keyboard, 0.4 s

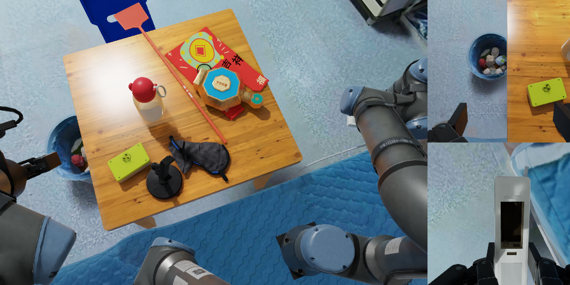R 519 947 424, -1 100 0, -16 0 -99, 35. L -378 614 175, -19 87 45, 93 1 37, 88. Camera 1046, 0 94 35, 100 0 0

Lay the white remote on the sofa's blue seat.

R> d7 f33 s116 e7 x35
